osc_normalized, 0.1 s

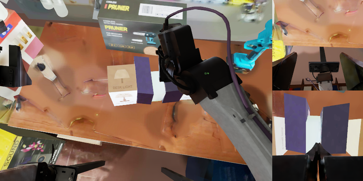R 390 -87 230, 66 14 -74, 23 -97 1, 0. L 275 354 296, 44 -2 -90, 0 -100 2, 87. Camera 115 -19 708, 37 4 -93, 11 -99 0

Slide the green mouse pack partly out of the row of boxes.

[0.007, 0.014, -0.003, 0.000, 0.000, 0.000, 1.00, 0.000, 0.000, 0.000, 0.000, 0.000, 0.000, -1.00]
